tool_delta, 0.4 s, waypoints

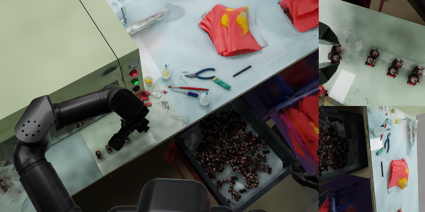R 454 941 207, -30 58 76, 92 -2 38, 94. L -102 1099 370, -2 98 20, -78 -14 60, 31. Camera 1142, -1 92 38, 100 2 0

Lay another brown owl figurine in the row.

L516499498510515527489
